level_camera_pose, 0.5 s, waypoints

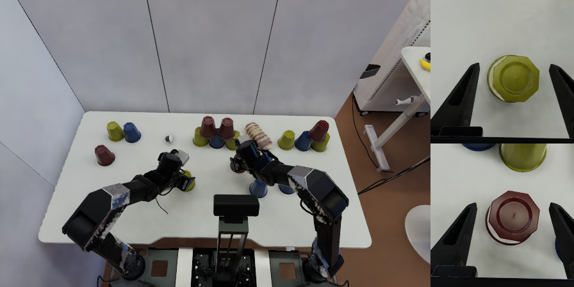R 118 886 525, -23 69 69, 95 -1 32, 72. L -96 883 443, 36 73 57, 85 -1 -53, 71. Camera 962, 2 83 55, 100 -2 0
R529722381477569569595499532072 L476721361536573557585499447071

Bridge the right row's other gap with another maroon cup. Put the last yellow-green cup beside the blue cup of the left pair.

R529725381478569569595499532072 L476724360536574557585499447072
